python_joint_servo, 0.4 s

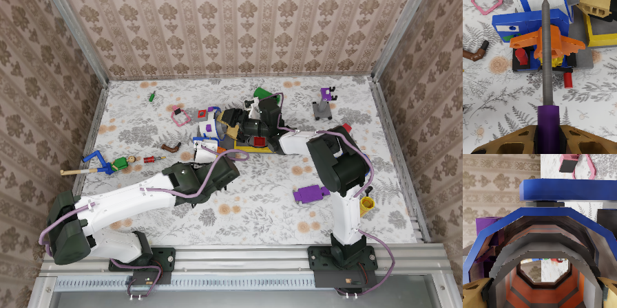R joints 29 119 68 33 -41 73, 417 51 128, 31 92 -25, -1 -26 -97, 64. L joints -61 75 59 -50 -39 -48, 230 99 172, 69 1 -72, -7 -99 -9, 14. Camera -158 1 948, 49 3 -87, 0 -100 -3
right.servo_j([0.508, 2.074, 1.184, 0.568, -0.708, 1.276])
right.gripper.move(0.064)
left.servo_j([-1.071, 1.315, 1.037, -0.870, -0.684, -0.832])
left.gripper.move(0.014)

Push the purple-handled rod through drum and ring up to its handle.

right.gripper.move(0.023)
left.servo_j([-1.052, 1.325, 1.003, -0.823, -0.725, -0.806])
left.gripper.move(0.000)
